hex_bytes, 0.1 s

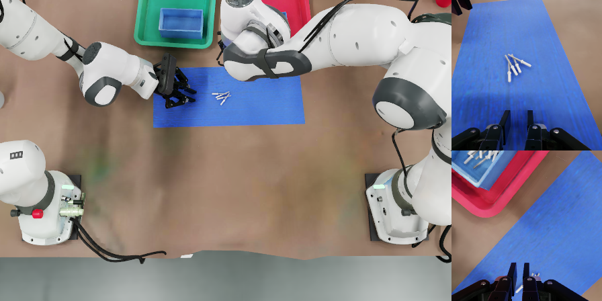R 17 1161 537, -1 100 -3, 71 -2 -71, 12. L -126 1240 472, 69 72 -7, -11 0 -99, 24. Camera 1257, -1 97 23, 100 1 0

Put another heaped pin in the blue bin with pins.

75783781B8048037D0DAC800800800800800800B8E
